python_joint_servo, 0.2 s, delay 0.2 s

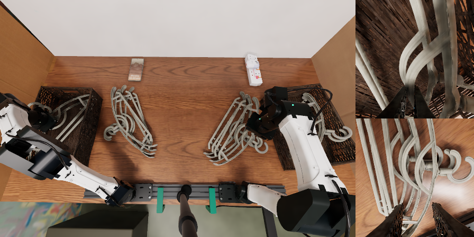R joints -7 82 67 -70 0 27, 253 -278 147, 7 -1 -100, -56 -83 -3, 31. L joints 51 127 106 -56 5 -89, 307 622 90, 22 14 -97, 61 75 25, 10. Camera 61 31 791, 36 1 -93, 1 -100 -1
right.servo_j([-0.116, 1.439, 1.166, -1.227, -0.001, 0.472])
right.gripper.move(0.031)
left.servo_j([0.887, 2.221, 1.855, -0.976, 0.094, -1.545])
left.gripper.move(0.010)

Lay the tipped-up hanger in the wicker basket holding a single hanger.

right.gripper.move(0.032)
left.gripper.move(0.032)
